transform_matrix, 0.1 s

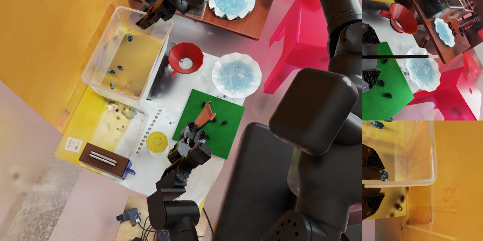R 608 -329 227, 65 14 -75, 2 -99 -16, 6. L 314 -41 163, -4 -86 -51, -89 26 -38, 4. Camera 252 300 1317, 10 -29 -95, -95 -32 0
right matrix: 0.763 0.023 0.646 0.608 -0.086 -0.987 0.137 -0.329 0.641 -0.160 -0.751 0.227; gripper: 0.006
left matrix: -0.460 -0.887 -0.040 0.314 -0.435 0.264 -0.861 -0.041 0.774 -0.379 -0.507 0.163; gripper: 0.004

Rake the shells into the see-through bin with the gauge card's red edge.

right matrix: 0.767 0.017 0.642 0.632 -0.092 -0.987 0.135 -0.319 0.635 -0.163 -0.755 0.204; gripper: 0.000
left matrix: -0.367 -0.930 -0.029 0.327 -0.459 0.209 -0.863 -0.056 0.809 -0.303 -0.504 0.166; gripper: 0.000
